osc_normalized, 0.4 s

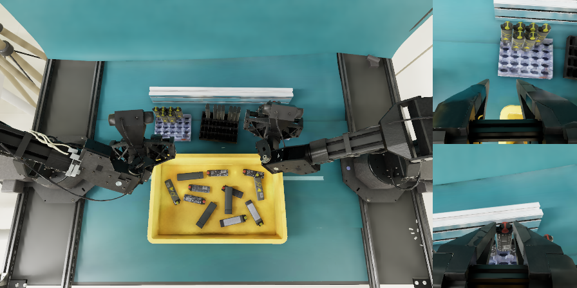R 167 -149 120, 92 -15 -36, -16 -99 0, 19. L 61 198 140, 67 5 -74, 7 -100 0, 31. Camera -158 24 806, 29 -1 -96, 0 -100 1

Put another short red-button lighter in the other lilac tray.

[0.031, -0.003, -0.063, 0.000, 0.000, 0.000, 0.84, 0.000, 0.000, 0.000, 0.000, 0.000, 0.000, 0.06]
